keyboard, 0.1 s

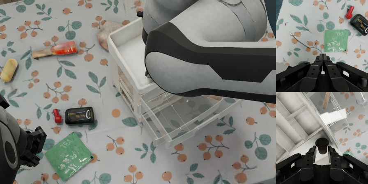R 29 643 350, -13 99 1, -7 1 -100, 26. L -228 732 167, 12 99 -3, 77 -7 63, 1. Camera 876, 0 91 41, 100 0 0

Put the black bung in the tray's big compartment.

R> f1 x26 L> x1
